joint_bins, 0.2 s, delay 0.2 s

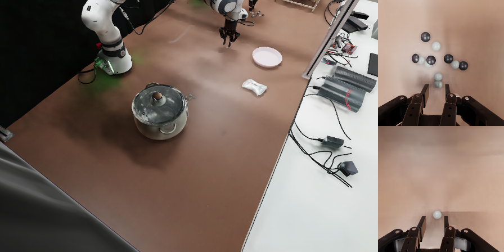R joints 27 49 25 -89 -26 132 -26, 463 -3 32, 0 -1 -100, 100 -4 0, 34. L joints 2 13 -6 -149 5 162 -4, 435 496 32, 0 0 -100, -7 -100 0, 32. Camera 857 -1143 855, -28 47 -84, 85 52 0

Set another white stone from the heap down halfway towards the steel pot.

129 130 127 129 128 129 128 97 127 132 129 129 129 131 127 90
